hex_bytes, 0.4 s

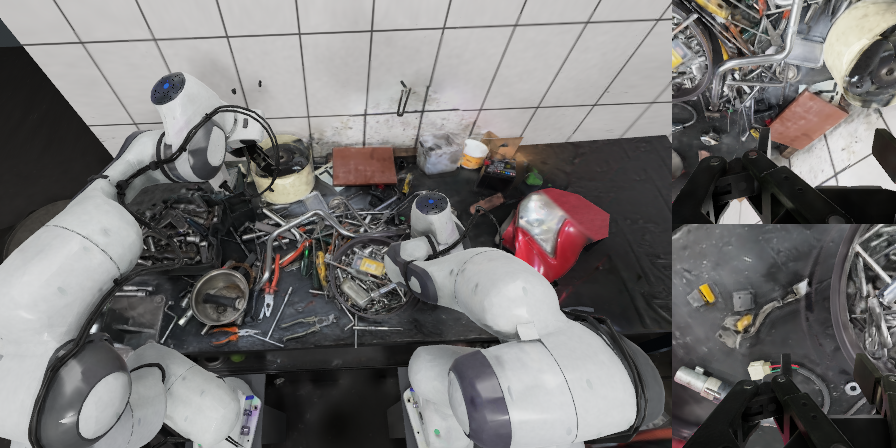R 247 980 433, 17 99 0, -92 16 36, 53. L -181 701 601, 30 90 30, -61 -6 79, 78. Camera 1127, -1 86 51, 100 2 0

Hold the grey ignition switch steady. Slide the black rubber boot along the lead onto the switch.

74C6A383E8787C05B35815D477F9D28D67B79DE1D1
